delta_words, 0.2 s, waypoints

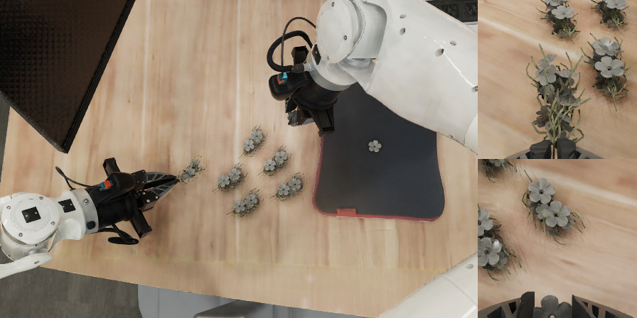R -32 756 262, -41 90 -12, -27 1 96, 19. L -261 791 157, 66 64 38, 50 0 -87, 3. Camera 842, -16 96 24, 99 17 0

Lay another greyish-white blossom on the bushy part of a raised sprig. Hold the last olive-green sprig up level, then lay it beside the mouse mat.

R left 32 up 9 near 9 ccw 3 close 19 L right 26 up 14 away 16 ccw 5 close 3
